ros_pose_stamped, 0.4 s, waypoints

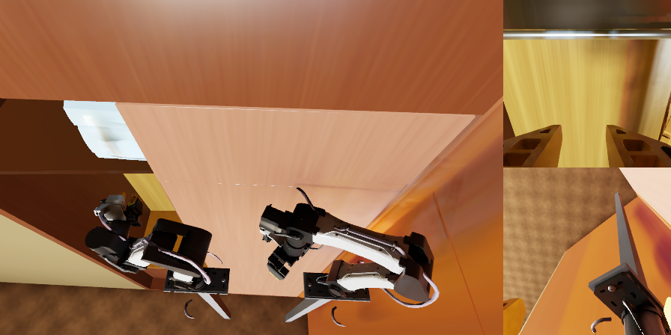R 47 -61 147, -15 4 -99, 76 -64 -14, 94. L 199 444 217, 100 4 -1, 4 -100 1, 29. Camera -171 42 985, 54 2 -84, 5 -100 0
right_pose: {position: {x: 0.0467, y: -0.0608, z: 0.1467}, orientation: {x: -0.903, y: -0.424, z: 0.058, w: 0.048}}
right_gripper: {position: 0.0940}
left_pose: {position: {x: 0.1992, y: 0.4442, z: 0.2172}, orientation: {x: -0.709, y: -0.018, z: -0.705, w: 0.012}}
left_gripper: {position: 0.0290}

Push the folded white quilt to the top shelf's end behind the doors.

left_pose: {position: {x: 0.1648, y: 0.4799, z: 0.2944}, orientation: {x: -0.702, y: -0.081, z: -0.704, w: 0.076}}
left_gripper: {position: 0.0302}
